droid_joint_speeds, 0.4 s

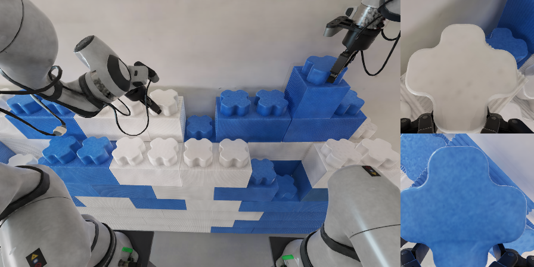R joints 93 -76 -66 -108 -67 74 -19, 526 -447 1216, 2 4 -100, 73 -69 -1, 89. L joints -45 -9 40 -149 -30 160 66, 507 229 1073, 31 -31 -90, -69 -72 1, 56. Camera -106 2 1603, 67 4 -74, 4 -100 -2

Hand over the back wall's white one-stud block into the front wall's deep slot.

[0.07, 0.08, 0.09, 0.16, 0.07, -0.12, -0.02, 0.00, 0.10, -0.10, -0.07, 0.01, 0.23, -0.08, -0.20, 0.82]
